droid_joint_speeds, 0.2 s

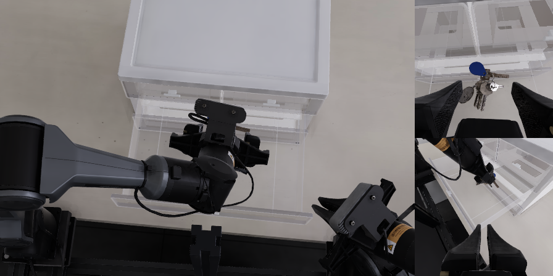R joints 46 0 -17 14 63 -17, 56 -195 181, 45 62 -64, 81 -58 1, 9. L joints -85 102 -61 49 55 -106, 182 -26 135, 63 -5 -78, -10 -99 -1, 76. Camera -131 -27 978, 34 3 -94, 9 -100 0

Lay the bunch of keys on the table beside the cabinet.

[0.00, 0.00, 0.00, 0.00, 0.00, 0.00, 0.93, 0.12, 0.18, -0.04, 0.12, -0.13, -0.07, 0.62]
